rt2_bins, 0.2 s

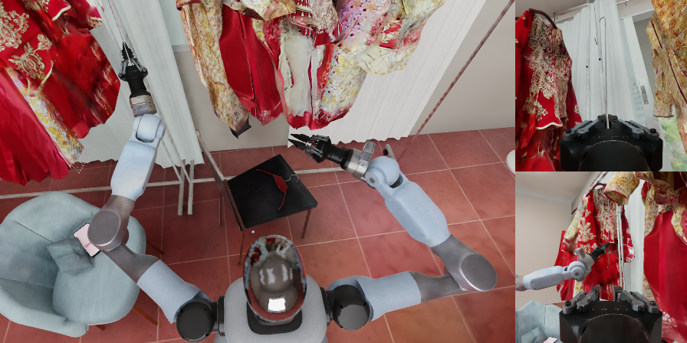R 472 -114 1132, 47 88 11, 88 -47 0, 22. L 798 412 1294, 80 20 56, 27 -96 -4, 5. Camera -161 35 1872, 57 -3 -82, -8 -100 -2

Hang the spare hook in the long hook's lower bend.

0 128 128 128 128 128 128 200 131 131 129 129 128 132 255
